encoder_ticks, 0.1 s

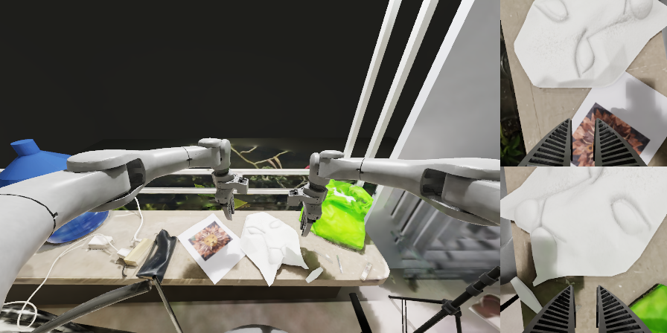R joints 27 -42 -95 -84 12 -46 67, 549 -208 108, -2 5 -100, 99 -11 -2, 29. L joints -28 27 90 -68 -2 30 -74, 607 113 146, 4 -7 -100, -98 19 -5, 30. Base. Camera 40 25 731, 86 0 -50, 0 -100 0
2355,1572,966,1096,2181,1519,2806,29,1734,2351,3077,1274,2028,2386,1210,30,0,0,2048

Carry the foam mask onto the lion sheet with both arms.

2391,1588,850,1141,2294,1576,2709,30,1734,2351,3077,1274,2028,2386,1210,30,0,0,2048
